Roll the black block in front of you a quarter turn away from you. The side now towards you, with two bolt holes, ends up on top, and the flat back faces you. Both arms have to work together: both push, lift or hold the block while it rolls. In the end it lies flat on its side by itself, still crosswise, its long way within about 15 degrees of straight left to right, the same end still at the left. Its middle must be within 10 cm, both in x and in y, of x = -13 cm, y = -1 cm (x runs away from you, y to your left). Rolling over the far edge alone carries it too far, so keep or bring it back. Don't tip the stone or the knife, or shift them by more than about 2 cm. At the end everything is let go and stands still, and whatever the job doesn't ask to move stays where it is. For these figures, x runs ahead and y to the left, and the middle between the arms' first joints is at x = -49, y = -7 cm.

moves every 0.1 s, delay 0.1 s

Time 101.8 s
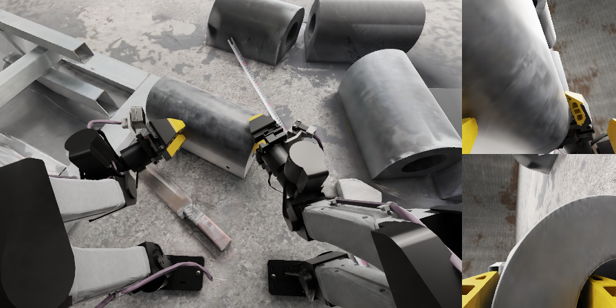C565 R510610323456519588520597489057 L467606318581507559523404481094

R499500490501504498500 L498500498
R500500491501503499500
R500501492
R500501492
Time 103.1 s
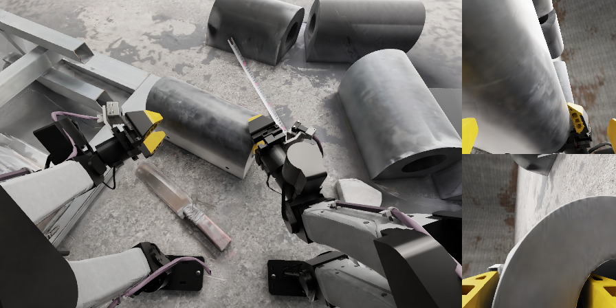C565 R509610323458520588521597489057 L454603321576513563528405486094

R500501492 L490505509
R500501492 L491505508501500502500
R500501492 L493504508
R500501492 L492504509
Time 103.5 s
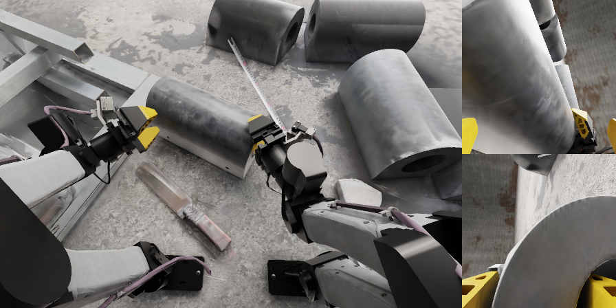C565 R509610323458520588521597489057 L450603324576514564530406485094

R500501492 L492505508
R500501492 L493506507498499500500
R500501492 L493506507
R500501492 L493506507
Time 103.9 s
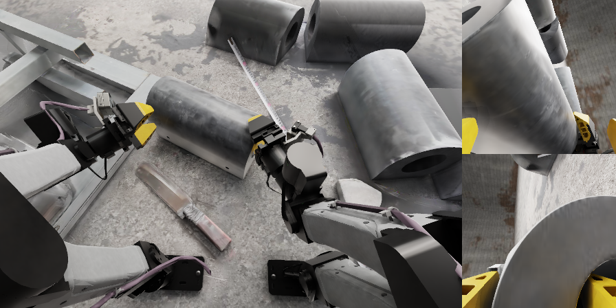C565 R509610323458520588521597489057 L448603326576514564531406484094

R500501492 L495507506
R500501492 L497508503
R500501492 L498507502
R500501492 L498507502
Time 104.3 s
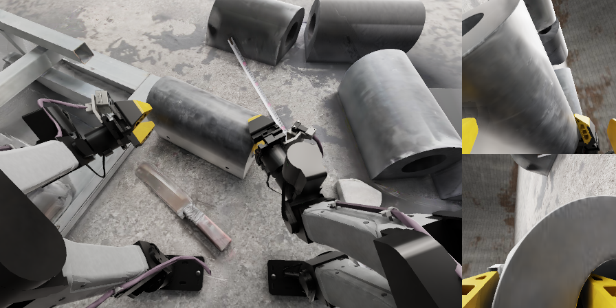C565 R509610323458520588521597489057 L448603327575514564531406484094

R500501492 L498507502
R500501492 L498507502
R500501492 L499506502
R500501492 L499504501
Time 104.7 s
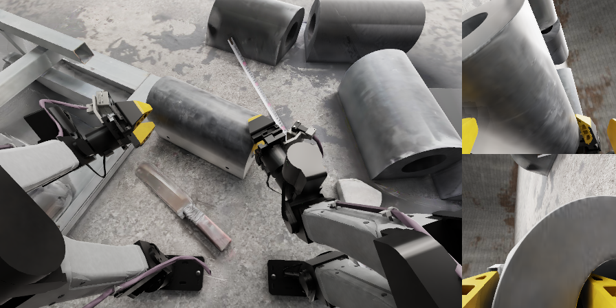C565 R509610323458520588521597489057 L447604327575515564531406486094

R500501492 L499502501
R500501492
R500501492
R500501492
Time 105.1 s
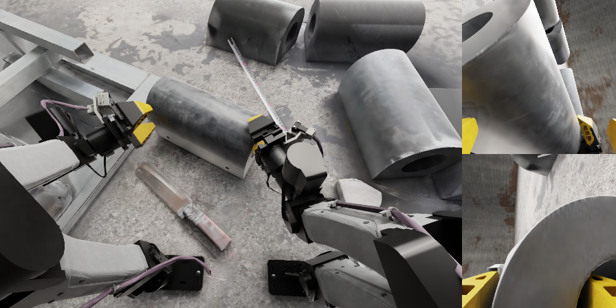C565 R509610323458520588521597489057 L447605328575515564531406486094

R500501492
R500501492 L502500502
R500501492 L503500503500499500500
R500501492 L505501503
R500501492 L509505501495500496500
R500501492 L511507499493500495500
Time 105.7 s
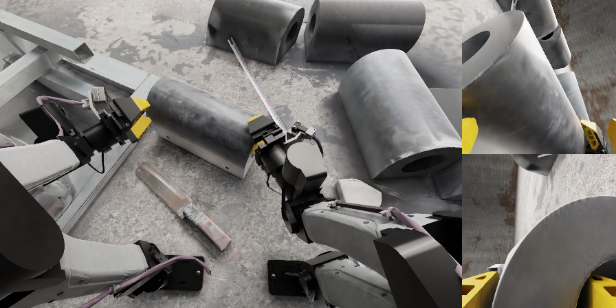C565 R509610323458520588521597489057 L445603330573514567535408482094

R500501492 L512508499493500495500
R500501492 L512509498494501495500
R500501492 L512510498494501495500
R500501492 L511510497494501496500
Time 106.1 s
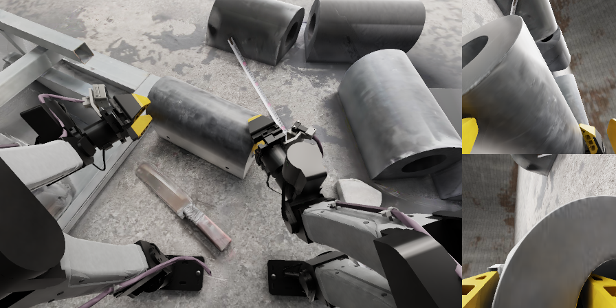C565 R509610323458520588521597489057 L446602332573514567534408482094

R500501492 L511510496494501496500
R500501492 L510509495494501496500
R500501492 L510509495495501497500
R500501492 L509509495495501497500
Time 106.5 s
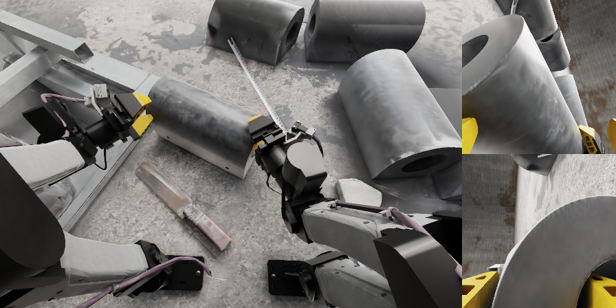C565 R509610323458520588521597489057 L446603332573514567533407483094

R500501492 L509509494495501497500
R500501492 L508507495496501497500
R500501492 L508507495496501498500
R500501492 L508507495496501498500
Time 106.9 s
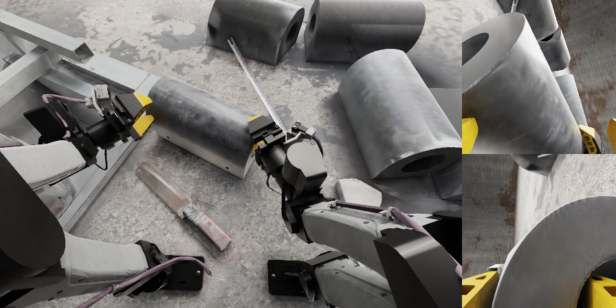C565 R509610323458520588521597489057 L446603332573514567533407484094

R500501492 L508507495496501498500
R500501492 L507507496497501498500
R500501492 L507507496497501498500
R500501492 L507506496497501498500
R500501492 L506504497497501498500
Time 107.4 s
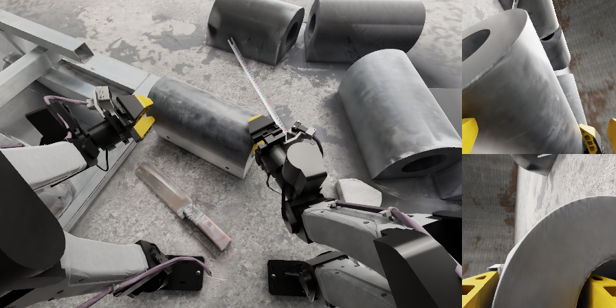C565 R509610323458520588521597489057 L447604332573514566532407484094

R500501492 L506504497497501498500
R500501492 L505503498
R500501492 L505503498
R500501492 L504503498
R500501492 L504503498
R500501492 L504502499
R500501492 L504503499
R500501492 L504503498
R500501492 L504503498
R500501492 L504502499
R500501492 L504502499
R500501492 L504502499
R505499496501505500490 L504498501501502500500
R511497500501509500490 L503493504504503502500
R516495504501512501490 L506490505506505503500
R522492508502515502490 L508487507509506504500
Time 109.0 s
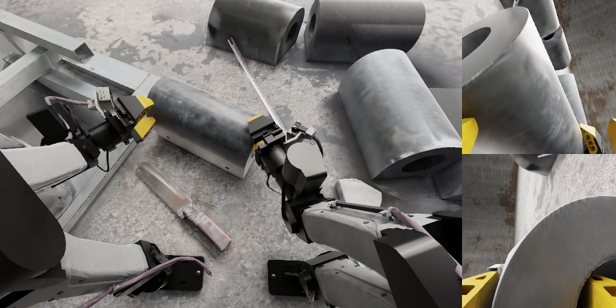C565 R509610323458520588521597489057 L447604331573515566532407485094

R525490511502518502490 L509485508511507505500
R529489513503520502490 L511483509512507506500
R532488515503522503490 L512482510513508507500
R534487517503523503490 L513480511515509507500
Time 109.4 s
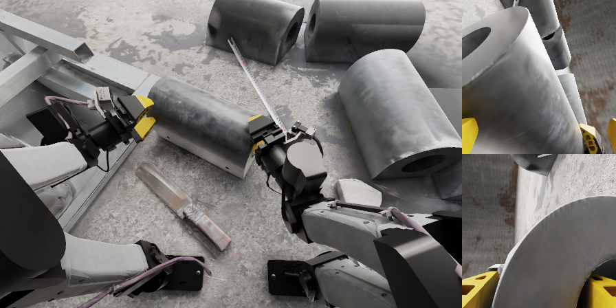C565 R509610323458520588521597489057 L447604331573515566532407485094

R536486518502524503490 L513479512515509508500
R536486518502524504490 L514478512515509508500
R535485519500522504490 L514477513513509508500
R535485520499521505490 L515477515512509508500
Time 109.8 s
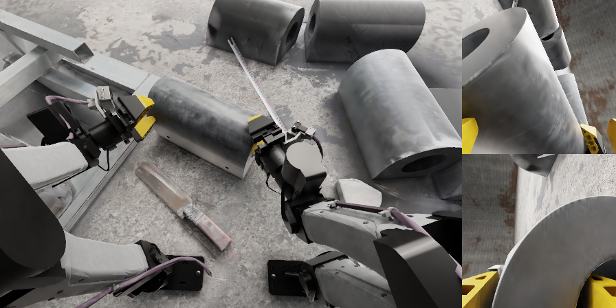C565 R509610323458520589521597488058 L447604332574515566533407484094

R534484522498520505490 L515476517511509508500
R533485522497519506490 L515477518511509508500
R532485522496518506490 L516478520510509508500
R531486522495517506490 L516480520509508508500
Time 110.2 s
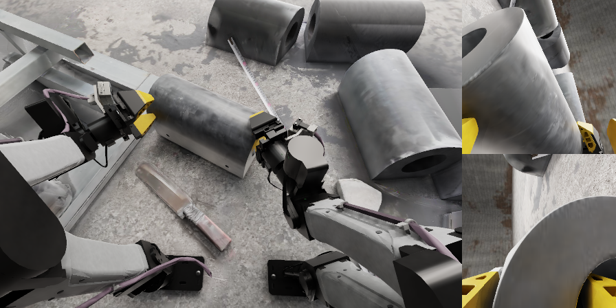C565 R510609325458524588518597482057 L448601333575516564532407485094

R530487523494515506490 L516482522508508508500
R528488523492514507490 L517484523506508508500
R528490525490513508490 L518487526504508508500
R527491526488511509490 L518490528502508508500
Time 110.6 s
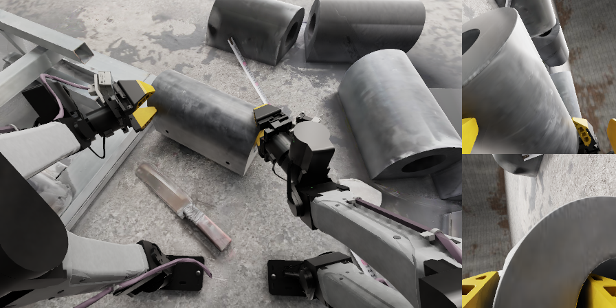C565 R512608328457531585513595472057 L450597337577518561532406487094

R527494528485510510490 L519492530501508507500
R526497529483509511490 L519495532500508507500
R525500528482508511490 L519497532499508506500
R523502526482508511490 L518500531499507506500
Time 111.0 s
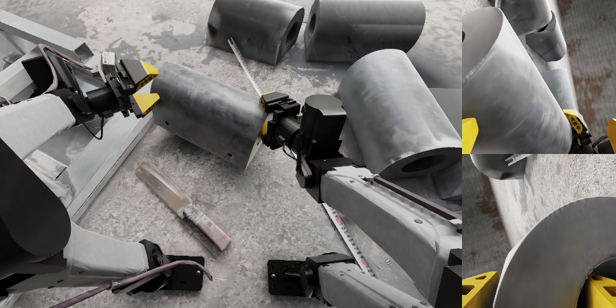C565 R516607336452543576502587452057 L454590345582520554532406487094

R519503519487508508490 L514505524499505506500
R517504516489507506490 L512508521499504506500
R515505514489507506490 L511508520500504505500
R515505514489506506490 L511508520500504505500
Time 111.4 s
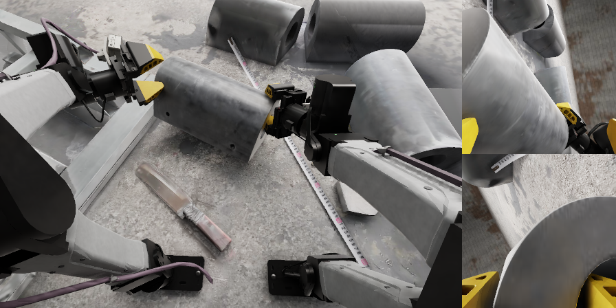C565 R518607339450548572497582443057 L457588349583522550532406487094

R513506512490506505490 L509509518500504504500
R511505508493506503490 L507511514500503504500
R510505507493505503490 L506512514500502504500
R509505507493504503490 L507512515500502504500
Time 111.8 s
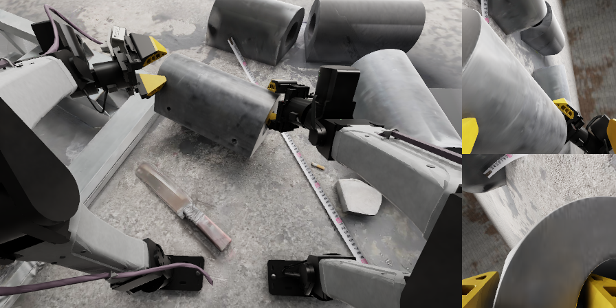C565 R520607341448551569494578438057 L458587351584523548533406487094

R509504507492504504490 L507512516500503504500
R507504506492503504490 L507512516499503504500
R506503504494503503490 L506513514500502504500
R505503503496503502490 L504514512500501504500
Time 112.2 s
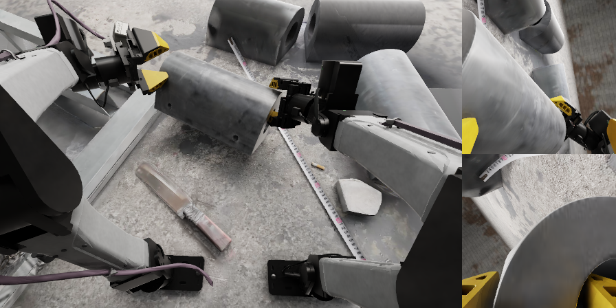C565 R521608343446553566492574434057 L459586353586523546533407486094

R505503501497503501490 L503514510500501504500
R505503501497503501490 L503514510500501504500
R505503501497503501490 L503515510500501504500
R505503501497503501490 L503515510500501504500
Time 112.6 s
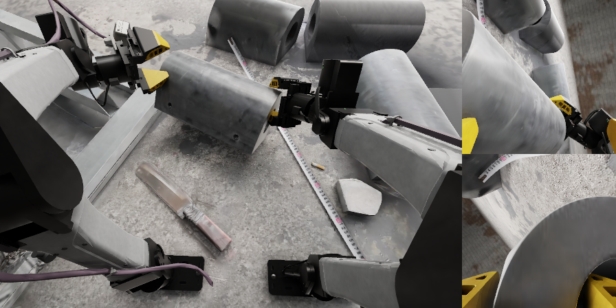C565 R521608343446553566491574433057 L459586353586523546533407486094

R504503501497503501490 L503515510500500504500
R504502500497503501490 L503515509500500503500
R504502500498503501490 L502515509499500503500
R503502500498503501490 L502515508499500503500
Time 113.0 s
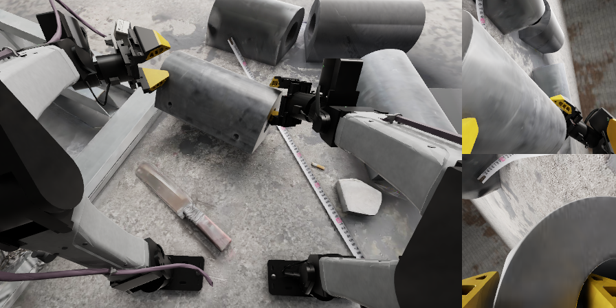C565 R521608343446553565491573433057 L460585353586523546533407486094

R503502499498503501490 L502515508499500503500
R503502499498503501490 L502515508499500503500
R503502500498503501490 L502515508499500503500
R503502500498503501490 L502515508499500503500
R503502500498503501490 L502515508499500503500
R503502500 L502515508499500503500
R503502500 L502515508499500503500
R503502500 L502515508499500503500
R503502499 L502515508499500503500
R502501499500502500526 L502515508499500503500
R502501498501501499526 L502515508499500503500
R498497489510495495516 L502515508499500503500
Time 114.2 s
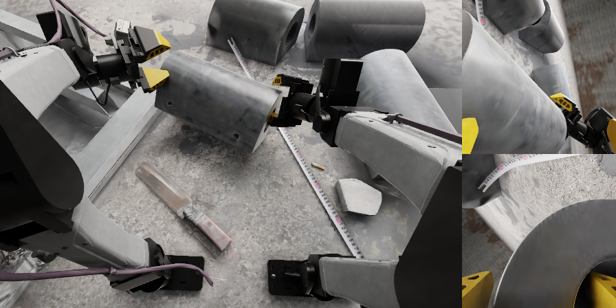C565 R524609344451555567481568430082 L460585354586523546533407485094

R491493479518488490500 L502515508499500503500
R488488478524485486500 L501515508499500503500
R487483483528483483500 L502515508499500503500
R484484486529482480500 L502515508499500503500
